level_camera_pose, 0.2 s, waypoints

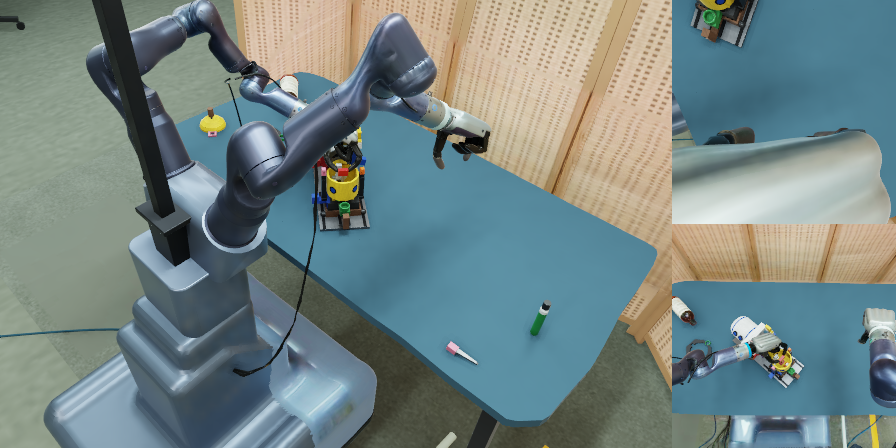R 268 707 947, -8 98 16, 88 0 47, 56, tips -13 84 129, -27 129 150, -30 77 98, -43 78 81, -58 81 72. L 31 861 1105, 8 66 -74, 99 1 12, 25, tips -3 91 116, 15 113 147, 17 78 90, 32 83 76, 51 85 69. Camera 994, 1 69 72, 100 -1 0
R567677487492598516588500547056t500500500i500500500m500500500r500500500l500500500 L508715526508566426599501512025t500500500i500500500m500500500r500500500l500500500

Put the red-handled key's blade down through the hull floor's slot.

R567677487492598516588500547060i500499500 L508715526509566426599501512043t501498504i500505501
